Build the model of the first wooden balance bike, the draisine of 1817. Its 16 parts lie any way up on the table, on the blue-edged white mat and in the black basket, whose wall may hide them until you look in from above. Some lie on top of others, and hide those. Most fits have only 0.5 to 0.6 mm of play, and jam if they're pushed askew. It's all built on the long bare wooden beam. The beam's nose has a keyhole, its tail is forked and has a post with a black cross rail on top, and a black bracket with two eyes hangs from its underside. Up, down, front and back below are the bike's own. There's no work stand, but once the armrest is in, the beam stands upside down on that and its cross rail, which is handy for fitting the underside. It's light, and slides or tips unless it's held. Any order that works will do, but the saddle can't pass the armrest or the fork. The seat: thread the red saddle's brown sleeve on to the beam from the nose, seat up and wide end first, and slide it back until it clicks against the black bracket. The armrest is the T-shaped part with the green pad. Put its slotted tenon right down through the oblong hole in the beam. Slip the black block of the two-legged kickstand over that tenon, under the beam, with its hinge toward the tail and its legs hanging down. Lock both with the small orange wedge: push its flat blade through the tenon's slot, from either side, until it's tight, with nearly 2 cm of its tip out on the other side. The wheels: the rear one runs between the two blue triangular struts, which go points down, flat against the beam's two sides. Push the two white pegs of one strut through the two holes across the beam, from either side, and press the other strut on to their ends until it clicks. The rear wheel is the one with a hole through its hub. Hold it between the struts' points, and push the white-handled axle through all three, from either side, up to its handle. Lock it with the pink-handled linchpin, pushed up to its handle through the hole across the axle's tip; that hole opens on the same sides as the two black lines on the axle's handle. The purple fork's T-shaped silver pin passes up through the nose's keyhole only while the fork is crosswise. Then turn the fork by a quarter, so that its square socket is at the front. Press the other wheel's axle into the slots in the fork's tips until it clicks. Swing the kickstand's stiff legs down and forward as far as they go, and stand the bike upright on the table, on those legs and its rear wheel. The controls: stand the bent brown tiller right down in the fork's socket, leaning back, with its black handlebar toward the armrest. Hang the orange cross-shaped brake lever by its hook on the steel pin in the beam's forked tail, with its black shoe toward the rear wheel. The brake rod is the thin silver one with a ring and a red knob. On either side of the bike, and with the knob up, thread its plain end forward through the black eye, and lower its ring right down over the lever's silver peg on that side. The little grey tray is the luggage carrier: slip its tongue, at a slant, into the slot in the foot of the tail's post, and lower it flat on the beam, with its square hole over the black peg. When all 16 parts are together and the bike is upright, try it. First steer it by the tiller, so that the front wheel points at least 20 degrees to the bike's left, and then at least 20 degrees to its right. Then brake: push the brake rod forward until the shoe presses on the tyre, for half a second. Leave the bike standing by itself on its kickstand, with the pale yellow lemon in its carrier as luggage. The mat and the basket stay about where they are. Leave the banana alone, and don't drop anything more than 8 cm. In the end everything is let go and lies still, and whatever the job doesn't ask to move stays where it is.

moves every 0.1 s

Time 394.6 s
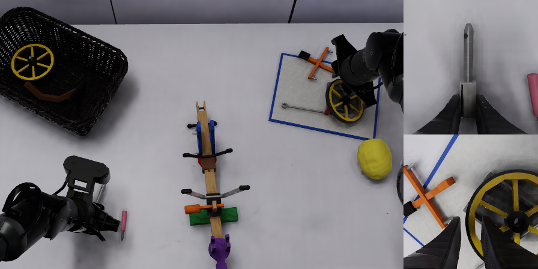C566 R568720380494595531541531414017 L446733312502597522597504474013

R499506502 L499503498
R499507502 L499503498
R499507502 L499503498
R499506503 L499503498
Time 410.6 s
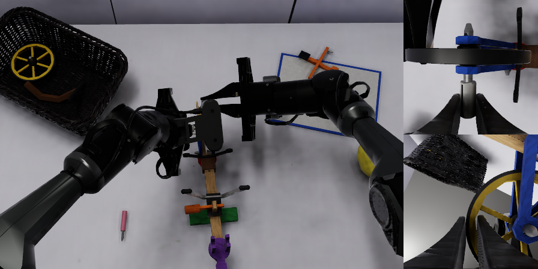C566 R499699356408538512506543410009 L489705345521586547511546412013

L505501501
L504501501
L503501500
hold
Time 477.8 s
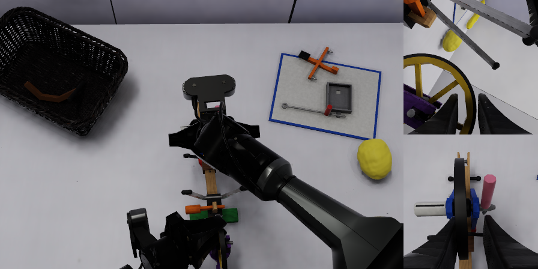C566 R503699342497587548600498509021 L506695300582524552495412547017

R492485498502499503500
R492485498502498503500
R492486498502498503500
R495489498502499502500
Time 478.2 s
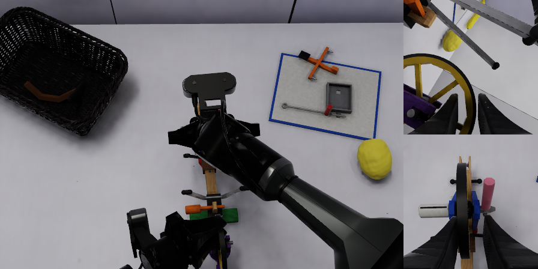C566 R502697343496587550600500509021 L506695300582523552495412547017

R496494498
R497498498
hold
hold
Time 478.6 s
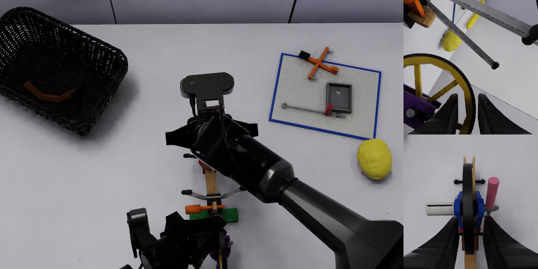C566 R501696342495586550599500510021 L506695300582523552495412547017

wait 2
R501492494 L491498494
R501483488499499500500 L483496489
R516482485493501500514 L471494495502496500500
R530486484488503501514 L463494505503492501500
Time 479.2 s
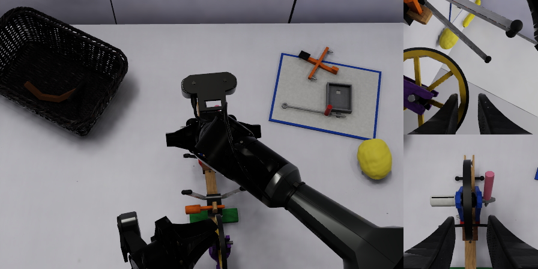C566 R503691339494587548600502510030 L501692298582521553494411545017

R528494488488502501507 L469497509502492502500
R530500490486502502500 L470496517503489502500
R531505489484502502500 L469498524504487503500
R532506488483502503500 L467498527505486503500
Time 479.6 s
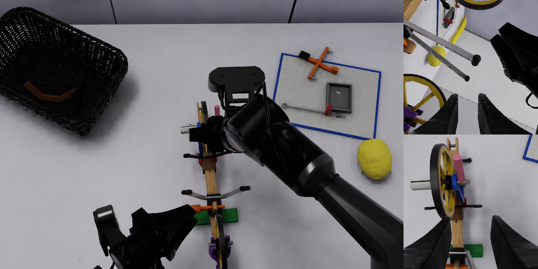C566 R511688336492593536600507506034 L493690304575519563490409539017

R531506485483501505500 L463497528505485503522
R528507484483500508500 L462494527506484503522
R524507483484500508500 L463493524506485503512
R521508483485500510500 L461493523507484503500
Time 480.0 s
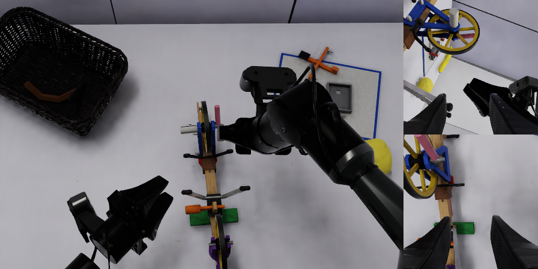C566 R520688332484596521599516503034 L482688314563516576487406531038

R520509483486500512500 L459493522507484503500
R517509485488500512500 L461493520506485503500
R515507485489501514500 L459496519504485504500
R514505486490502516500 L458499519503484505500
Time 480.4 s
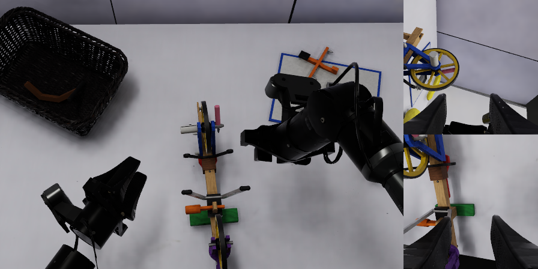C566 R526690327471595510596529499034 L471685321550512586486403522038

R512503488491502515500 L462500516502485505500
R511500490493503518500 L472514517494487505500
R511497491494504521500 L481527519486489505500
R511493492496506523500 L489539518479491504500
